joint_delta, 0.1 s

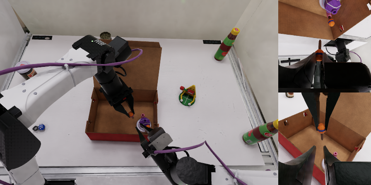R joints 78 68 15 55 41 -10, 181 -22 166, 80 60 1, 59 -79 16, 16. L joints -37 110 104 -80 22 -68, 236 15 173, -18 -33 -93, 53 -83 19, 16. Camera -1 5 702, 51 -4 -86, -2 -100 4

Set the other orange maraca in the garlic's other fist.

R509492479478519505499 L500500500500500499484
